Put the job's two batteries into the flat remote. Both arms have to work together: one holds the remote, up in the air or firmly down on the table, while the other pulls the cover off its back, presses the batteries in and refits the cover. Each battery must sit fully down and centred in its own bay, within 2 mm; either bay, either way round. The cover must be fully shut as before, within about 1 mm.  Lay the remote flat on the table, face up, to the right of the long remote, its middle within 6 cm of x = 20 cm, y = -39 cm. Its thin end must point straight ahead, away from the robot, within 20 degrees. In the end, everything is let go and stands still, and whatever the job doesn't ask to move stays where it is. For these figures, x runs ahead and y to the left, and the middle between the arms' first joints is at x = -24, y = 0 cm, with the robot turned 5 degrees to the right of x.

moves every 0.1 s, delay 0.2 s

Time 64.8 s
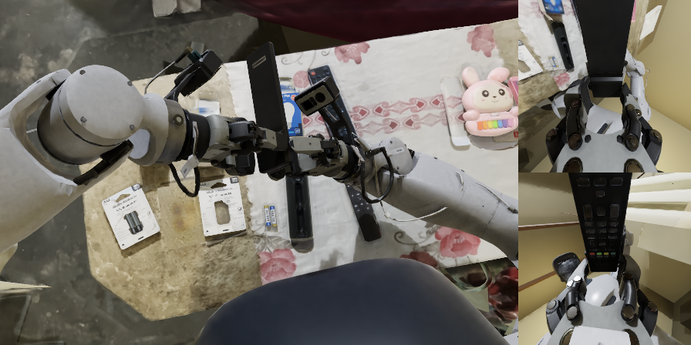C576 R504647293425434492435575488053e616669258 L503647293574567508566425511050e400603232

L502502498
L502501498500501500490
L501501498
L501501498
L502501498
L502501498
L501501498
L501501498
L502501498
L502501498
L502501498500501500518
L501501498500501500518
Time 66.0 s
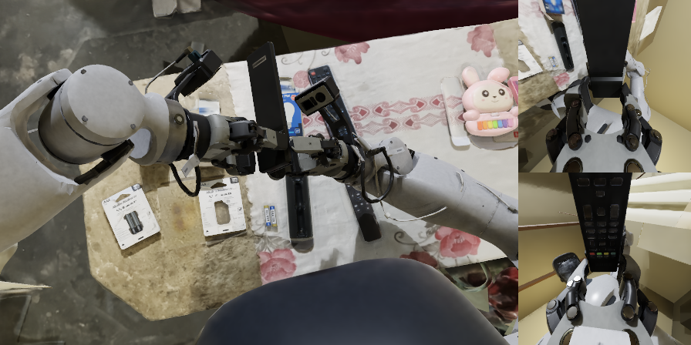C576 R504647293425434492435575488053e616669258 L503647294574567509566426512050e400603232

L501501498500501500515
hold
hold
hold
hold
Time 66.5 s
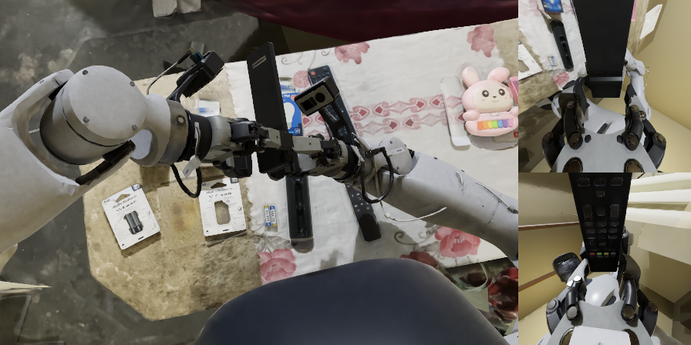C576 R504647293425434492435575488053e616669258 L504648293574567507566426512066e400602232

L496497500
L493494499
R505503504501500496490 L483485500500499500514
R510506508502499491490 L476478500500499500514
R515508512504500488490 L470476501502499501509
R516508512505500488490e516486495 L468478500503499502500
R516508513504500488490e515487494 L467479499502499502500
